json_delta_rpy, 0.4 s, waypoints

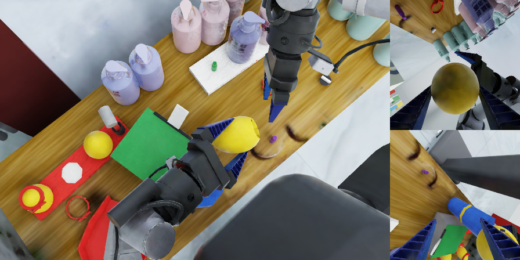R 231 -281 266, -41 42 -81, -60 54 59, 77. L 231 -175 302, 7 -93 -37, 83 -15 54, 76. Camera 173 -1 1135, 15 -14 -98, -68 -73 0

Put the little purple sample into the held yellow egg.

{"right": {"position": {"x": -27.1, "y": -19.4, "z": -68.3}, "rotation": {"roll": -5.9, "pitch": -13.2, "yaw": 8.2}, "grip": 0.55}, "left": {"position": {"x": 33.6, "y": 10.3, "z": -1.1}, "rotation": {"roll": -3.1, "pitch": 10.5, "yaw": 3.8}, "grip": 0.59}}
